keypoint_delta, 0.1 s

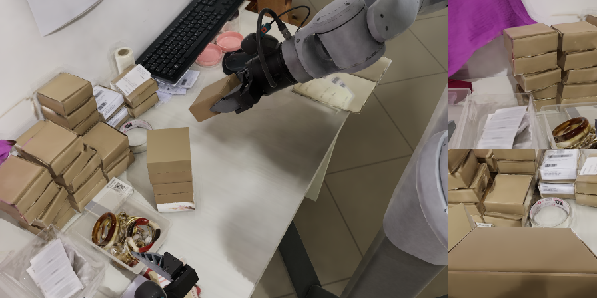R -3 546 555, -75 64 13, 32 19 93, 72. L -148 575 226, -73 30 61, 64 0 77, 83. Camera 762, 0 78 62, 100 0 0

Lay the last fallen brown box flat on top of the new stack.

R494505482492479501470474486
